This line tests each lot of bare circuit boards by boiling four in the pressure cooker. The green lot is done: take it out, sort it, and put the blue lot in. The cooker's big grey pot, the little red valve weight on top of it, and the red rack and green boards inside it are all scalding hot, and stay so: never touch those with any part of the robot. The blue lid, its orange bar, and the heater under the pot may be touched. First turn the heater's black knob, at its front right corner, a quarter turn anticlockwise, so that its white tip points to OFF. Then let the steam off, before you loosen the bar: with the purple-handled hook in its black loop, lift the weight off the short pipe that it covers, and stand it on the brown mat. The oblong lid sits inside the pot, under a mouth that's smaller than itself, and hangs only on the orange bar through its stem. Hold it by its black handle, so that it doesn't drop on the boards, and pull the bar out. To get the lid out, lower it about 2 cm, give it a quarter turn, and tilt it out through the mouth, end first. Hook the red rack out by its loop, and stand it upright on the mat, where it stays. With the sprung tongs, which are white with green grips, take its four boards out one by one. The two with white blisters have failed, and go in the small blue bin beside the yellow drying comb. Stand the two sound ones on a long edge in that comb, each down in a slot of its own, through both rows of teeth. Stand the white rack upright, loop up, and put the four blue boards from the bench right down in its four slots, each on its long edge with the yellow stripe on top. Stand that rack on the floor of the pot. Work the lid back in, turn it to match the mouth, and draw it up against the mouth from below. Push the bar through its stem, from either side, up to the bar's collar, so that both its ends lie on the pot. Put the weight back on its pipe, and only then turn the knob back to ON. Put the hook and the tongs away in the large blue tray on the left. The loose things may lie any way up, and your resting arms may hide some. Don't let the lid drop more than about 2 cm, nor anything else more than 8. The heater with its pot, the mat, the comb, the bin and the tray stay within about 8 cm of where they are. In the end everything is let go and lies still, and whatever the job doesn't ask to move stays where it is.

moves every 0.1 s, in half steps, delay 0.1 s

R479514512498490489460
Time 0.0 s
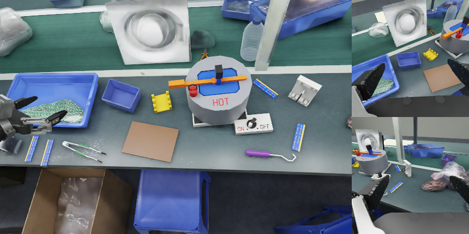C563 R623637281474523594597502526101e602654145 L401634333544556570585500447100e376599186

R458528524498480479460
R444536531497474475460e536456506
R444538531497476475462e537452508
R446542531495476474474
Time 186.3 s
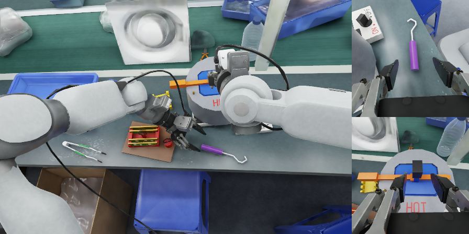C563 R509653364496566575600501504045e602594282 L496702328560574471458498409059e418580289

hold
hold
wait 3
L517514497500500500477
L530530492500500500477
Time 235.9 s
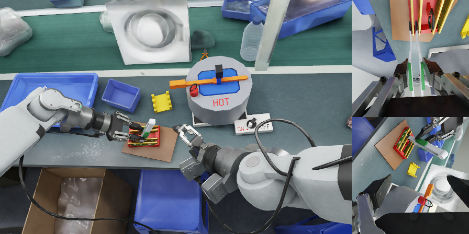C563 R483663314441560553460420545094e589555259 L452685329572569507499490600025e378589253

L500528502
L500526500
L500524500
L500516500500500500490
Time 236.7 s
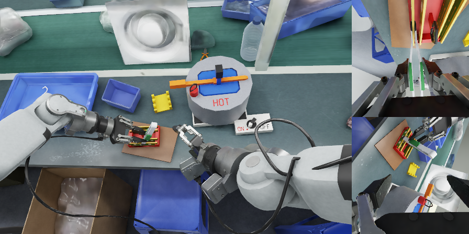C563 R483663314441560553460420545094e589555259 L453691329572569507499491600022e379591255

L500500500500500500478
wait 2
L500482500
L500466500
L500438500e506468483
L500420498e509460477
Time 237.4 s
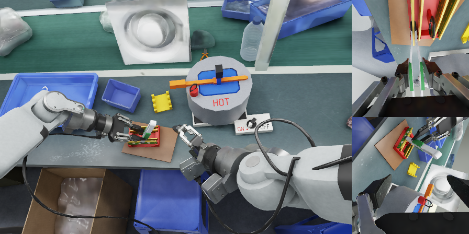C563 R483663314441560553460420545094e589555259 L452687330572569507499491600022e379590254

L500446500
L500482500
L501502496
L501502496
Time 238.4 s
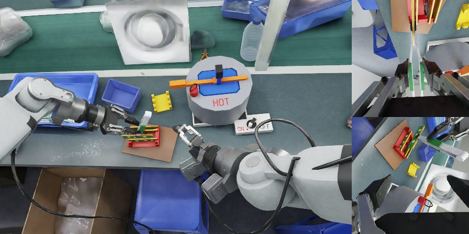C563 R483663314441560553460420545094e589555259 L452674330572569506499492600022e380584251

L471500567514500509490e525484534
L469504567515500507490e527484538
L469506567513500507490
L467510567512500509490
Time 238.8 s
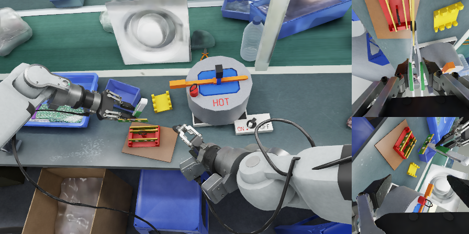C563 R483663314441560553460420545094e589555259 L447673344569571513501480598022e385581257

L471506569515500507490
L471504569515500507490
L469506567514500509490
L469506567514500509490
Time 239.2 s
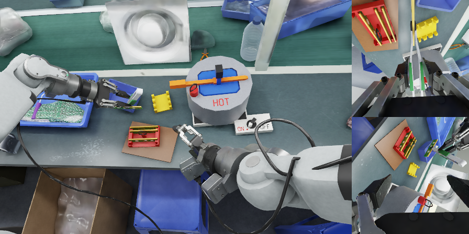C563 R483663314441560553460420545094e589555259 L441674357565573520503471596022e389582264

L469504567515500507490
L469506569515500507490
L471510567513500507490
L472516564513500507490
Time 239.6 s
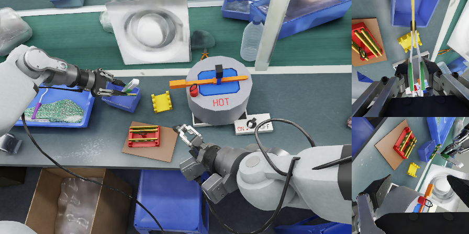C563 R483663314441560553460420545094e589555259 L435676369562574527505462593022e392584271

L480532545509500506490
L489546524505500503490
L496556509
L496558501
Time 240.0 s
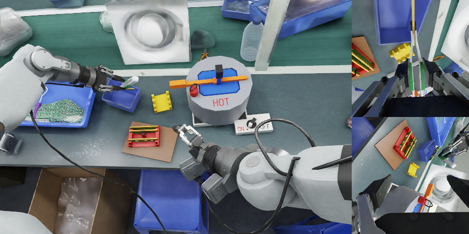C563 R483663314441560553460420545094e589555259 L432681377559574531506458590022e395587276

L498546500e491532506
L500534500e487530503
L503514505500500498514
L501504504
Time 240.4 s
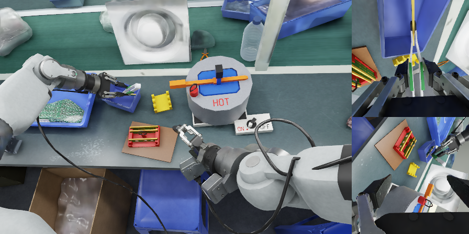C563 R483663314441560553460420545094e589555259 L432691376559575530507458590023e393593278

L499498504502500500496
L500496502502500500489
L500498502500500500490
hold
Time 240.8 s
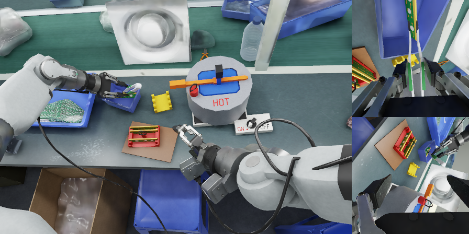C563 R483663314441560553460420545094e589555259 L432691377559574530507458590027e393594278

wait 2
L502498500500500500506
hold
L502480500
L502462500
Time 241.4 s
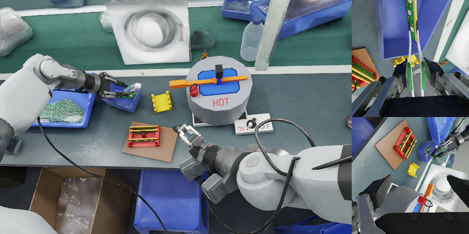C563 R483663314441560553460420545094e589555259 L432691377559575530507458590027e393593278

L502440500
L503430497
L515426468495500495500
L527426442488498491500
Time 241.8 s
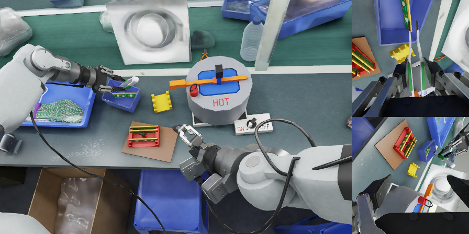C563 R483663314441560553460420545094e589555259 L433680376559575530506459591027e392589274

L529446431486498491500
L531462433487500493500
L529482431485500493500
L531492431486500491500
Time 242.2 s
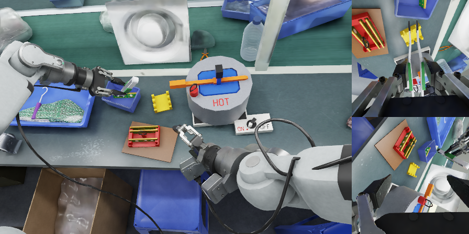C563 R483663314441560553460420545094e589555259 L438669363563574523503467594027e388584265

L529500431484500490500
L531502431483500492500
L531504431485500493500
L532506429485500493500
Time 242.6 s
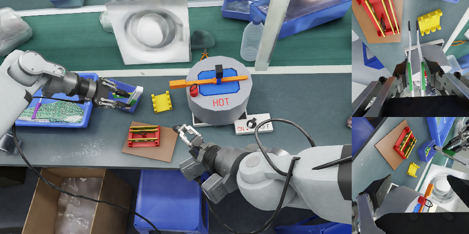C563 R483663314441560553460420545094e589555259 L444669352567573517501476597027e385583260

L529518433485500493500e495490476
L528526436486500491500e497490483
L521536441487498493500
L519536451489498496500
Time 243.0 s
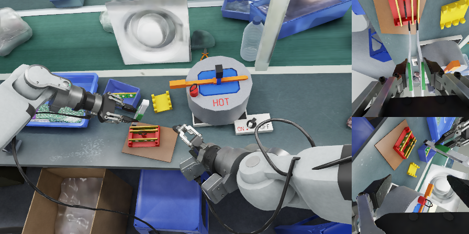C563 R483663314441560553460420545094e589555259 L450672338571570510500487599027e383582255

L514526464493500496500
L506526481
L502530490
L499528494
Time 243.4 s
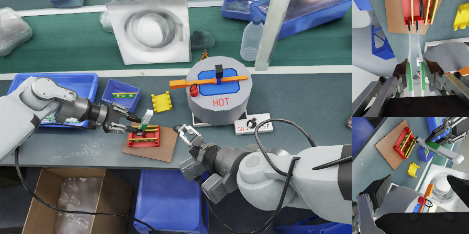C563 R483663314441560553460420545094e589555259 L453677332573568507499490600027e382583254

L499524494e506498511
L498520498e508496512
L498520498
L498518498
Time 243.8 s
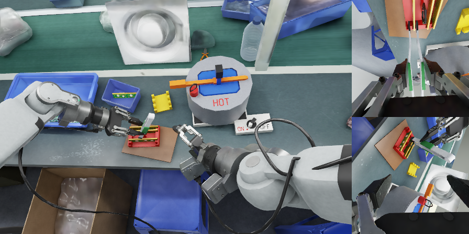C563 R483663314441560553460420545094e589555259 L453681332573568507499490600027e382584256

L498518498
L498516500
L496510499
L496506499
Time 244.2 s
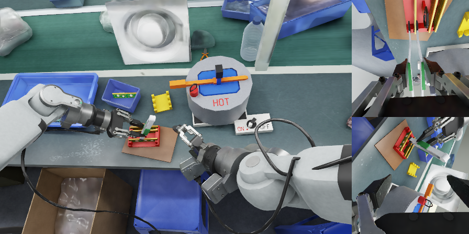C563 R483663314441560553460420545094e589555259 L453684332573568507499491600027e383584257

hold
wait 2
L499510506
L497518512
L500524510
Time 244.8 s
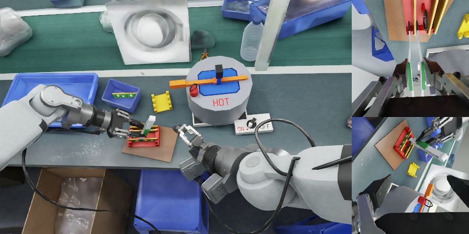C563 R483663314441560553460420545094e589555259 L452685332573568507499491600027e383585258

L501526506
L500526500
L500526500
L500514500498500500490
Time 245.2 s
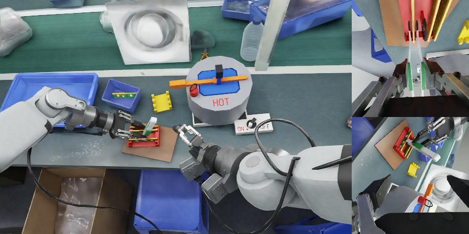C563 R483663314441560553460420545094e589555259 L452690333573568507499491600027e384587260

L500504500
L500498502500500500475
L500500500500500500478
L500500500500500500478
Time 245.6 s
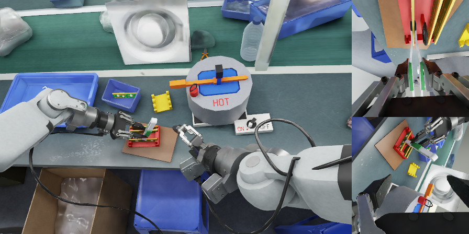C563 R483663314441560553460420545094e589555259 L452691333573568507499491600022e384587261

L500500500500500500478
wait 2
L500482500
L500466500
L502438500
L500422500e509458475
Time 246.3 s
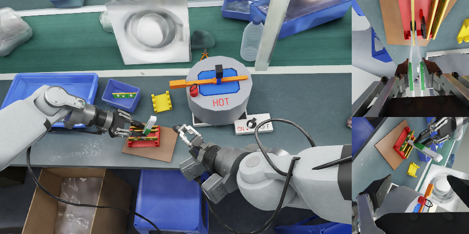C563 R483663314441560553460420545094e589555259 L452687333573569506499492600022e384585260

L502444502e511468486
L498482502
L499502496
L499502496
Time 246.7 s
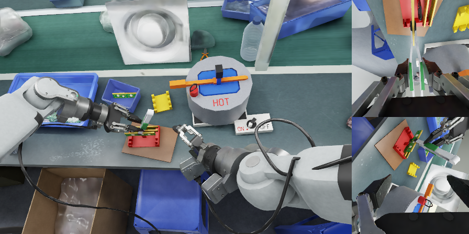C563 R483663314441560553460420545094e589555259 L452678334573568507499491600022e385581257

hold
hold
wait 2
L497478505
L494456509
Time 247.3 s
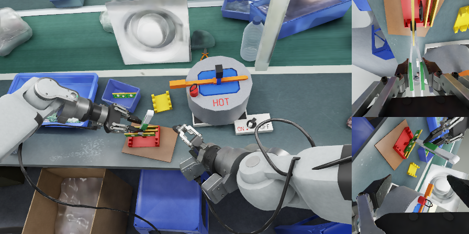C563 R483663314441560553460420545094e589555259 L452678333573568506499492600022e385581257

L484460535505500503490
L477478552509502506490
L471494559509502508490
L471502561509500508490e532492542
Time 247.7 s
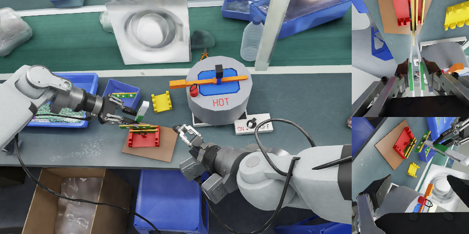C563 R483663314441560553460420545094e589555259 L450672338571570507500490599022e386579258

L470504563509500508490e534494544
L467508560506500509490
L467506560507502508490
L470502563509502508490
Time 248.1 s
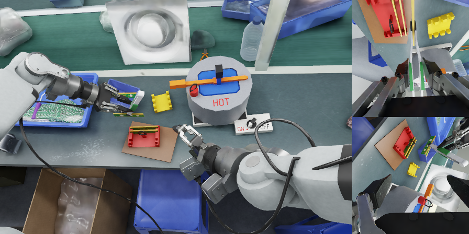C563 R483663314441560553460420545094e589555259 L444673349567573510502485599022e392578266

L468504565509500508490
L470504563509500508490
L468504563509500508490
L470502563509502508490
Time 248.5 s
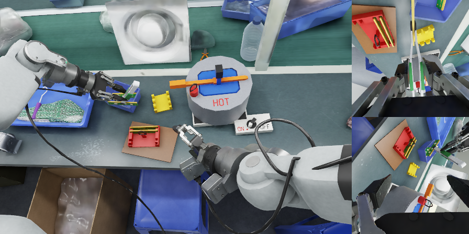C563 R483663314441560553460420545094e589555259 L437674362563577514504479598022e397582274

L471508561509502508490
L473514560507500508490
L481532541505500505490
L488546526
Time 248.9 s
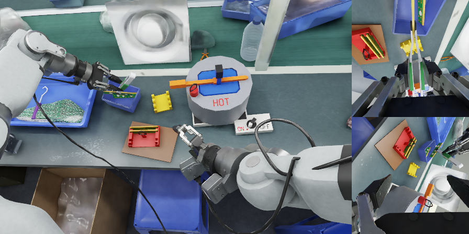C563 R483663314441560553460420545094e589555259 L432676372559579516506476597022e401586281

L494556509
L499558504
L502546502
L502536500
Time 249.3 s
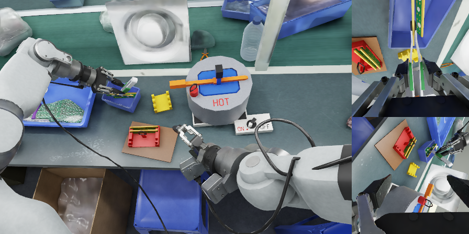C563 R483663314441560553460420545094e589555259 L430687375559579517506474596022e402592285

L502518502502500500514
L500506502
L500500500500500500496
L500500502500500500489
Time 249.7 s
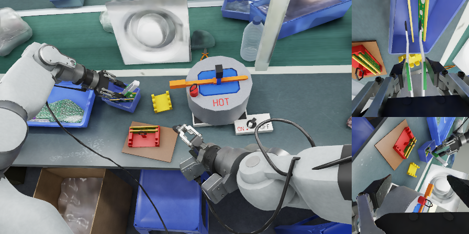C563 R483663314441560553460420545094e589555259 L431691375559579518506474596034e402594286

L500500502500500500490
hold
hold
hold
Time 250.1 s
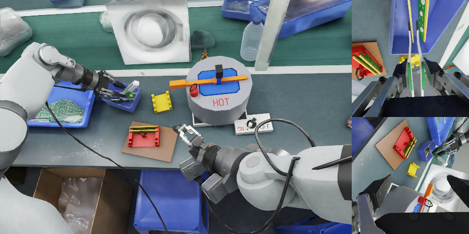C563 R483663314441560553460420545094e589555259 L430691375559579518506474596027e402594286

L502500500500500500506
hold
L500480500
L500460500
L502440500e489482483
L505436497e488478479
L518454481497500493500
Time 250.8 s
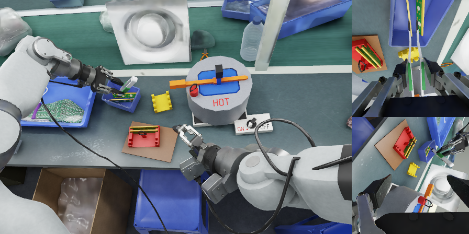C563 R483663314441560553460420545094e589555259 L430684374558580517506475597027e401591284

L528476465493500492500
L535494452491500492500
L538494449492498490500
L536498446490498490500
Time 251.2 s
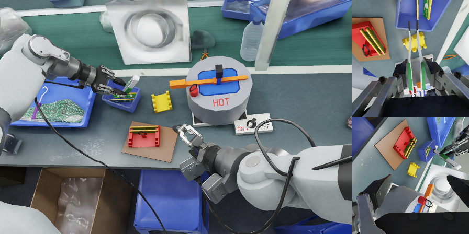C563 R483663314441560553460420545094e589555259 L436677368562577515504478597027e398587279

L536500444490498490500
L540498447492498490500
L538496447492498490500
L538496447490500490500
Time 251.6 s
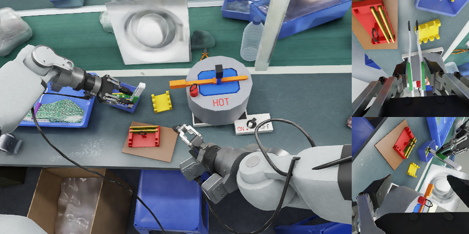C563 R483663314441560553460420545094e589555259 L444677358567573511501484599027e394584273

L538498447490500490500
L535500450491498492500e496484481
L529502459493498492500e497484483
L516504473
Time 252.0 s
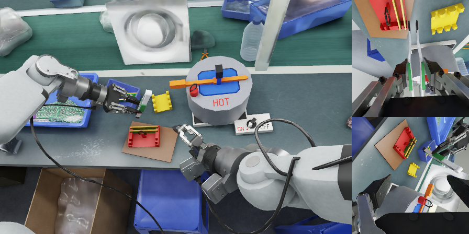C563 R483663314441560553460420545094e589555259 L451676349572569507500490599027e392582269

L507516487
L503522495
L499522494
L499520494
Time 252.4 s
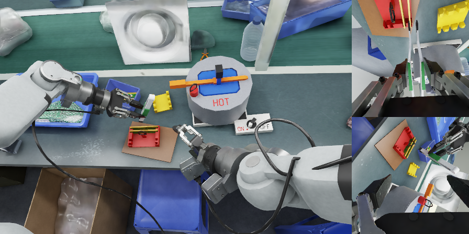C563 R483663314441560553460420545094e589555259 L453678346573568507499491600027e392582269

L498520498
L498520498
L498520498
L498518500
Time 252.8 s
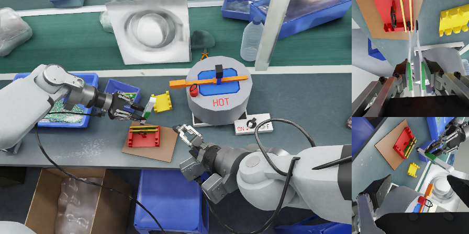C563 R483663314441560553460420545094e589555259 L453682346573568507499491600027e392583270

L498516500
L498510500
L498504500
hold
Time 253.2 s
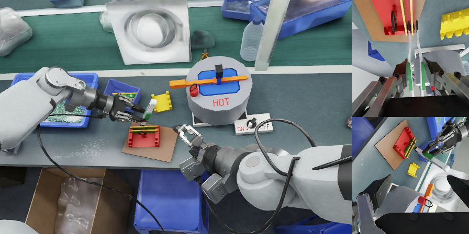C563 R483663314441560553460420545094e589555259 L453684346573568506499491600027e392584271

hold
L498510500
L498516498500502500500
L499526496
L498530500
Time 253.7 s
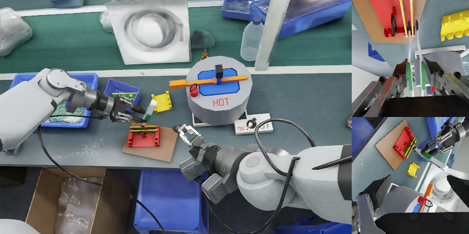C563 R483663314441560553460420545094e589555259 L453686345573568506500491600027e392585271

L498528500
L498526500
L500514500500500500490
L500506500
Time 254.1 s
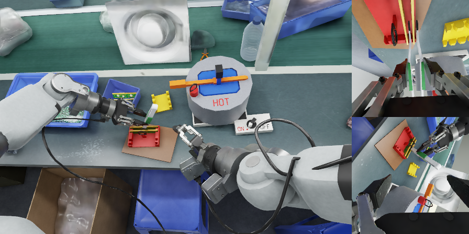C563 R483663314441560553460420545094e589555259 L453691345573568506500491600027e392587273

L500500502500500500475
L500500502500500500478
L500500500500500500478
L500500500500500500478
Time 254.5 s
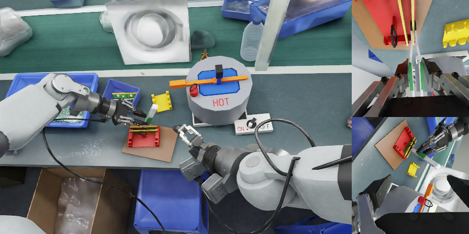C563 R483663314441560553460420545094e589555259 L452691345573568506500491600022e392587273

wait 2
L500482500
L500466500
L500438500
L500420500
L502444502
